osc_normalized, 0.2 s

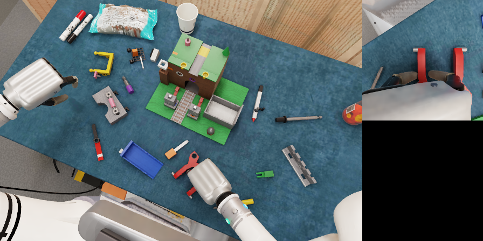R 183 -86 21, -15 5 -99, 49 87 -3, 19, tips -4 76 124, -2 120 131, -9 86 77, -27 86 72, -46 90 69. L 259 327 186, 34 -16 -93, 84 -39 37, 28, tips -2 71 134, 0 122 141, 10 86 85, 28 87 81, 46 93 78. Camera 132 -46 767, 28 11 -95, 39 -92 0

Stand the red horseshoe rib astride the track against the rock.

[-0.005, 0.002, -0.021, 0.000, 0.000, 0.000, 0.43, 0.000, 0.000, 0.000, 0.000, 0.000, 0.000, 0.000, 0.000, 0.000, 0.000, 0.000, 0.000, 0.000, 0.000, 0.000, 0.000, 0.000, 0.000, 0.000, 0.000, 0.000, 0.26, 0.000, 0.000, 0.000, 0.000, 0.000, 0.000, 0.000, 0.000, 0.000, 0.000, 0.000, 0.000, 0.000, 0.000, 0.000]
